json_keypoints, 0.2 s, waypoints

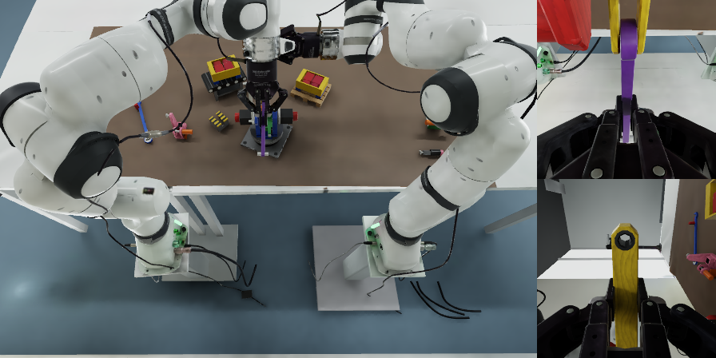R 479 34 295, -2 100 0, 0 0 -100, 23. L 196 36 298, -47 -1 -88, 1 -100 1, 10. Camera -294 6 982, 42 2 -91, 1 -100 -2
{"right": {"points": [481.8, -86.0, 295.4, 479.6, 34.0, 316.6, 479.4, 34.0, 273.9]}, "left": {"points": [253.4, 38.1, 403.4, 196.6, 21.5, 298.0, 196.2, 51.3, 297.7]}}

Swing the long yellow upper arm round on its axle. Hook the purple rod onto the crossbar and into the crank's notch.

{"right": {"points": [481.7, -86.4, 294.8, 480.0, 33.6, 304.7, 479.7, 33.5, 284.4]}, "left": {"points": [256.5, 38.1, 405.2, 197.0, 25.7, 301.2, 196.7, 45.7, 301.0]}}
